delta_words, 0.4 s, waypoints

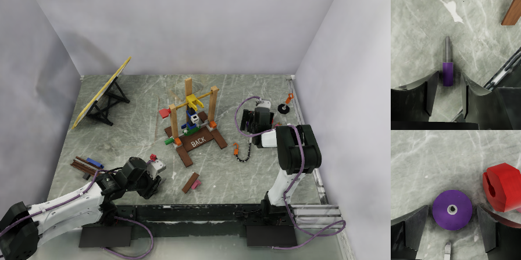R 288 944 602, 11 56 82, 99 0 -13, 82. L -155 942 293, 55 77 34, 65 -14 -74, 37. Camera 963, 1 86 51, 100 -1 0

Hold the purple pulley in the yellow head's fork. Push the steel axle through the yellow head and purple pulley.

R tipnear 1 close 52 L left 2 down 1 away 1 ccw 1 tipleft 1 close 37
